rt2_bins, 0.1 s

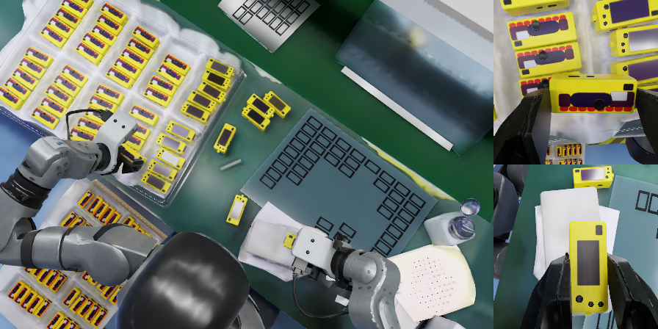R 173 -90 121, -13 58 -80, 98 21 0, 25. L 119 292 66, 35 -8 -93, 0 -100 8, 60. Camera 117 -8 937, 14 11 -98, 59 -81 0

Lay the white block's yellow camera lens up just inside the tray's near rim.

0 127 129 127 128 128 130 223 124 131 127 130 131 131 110
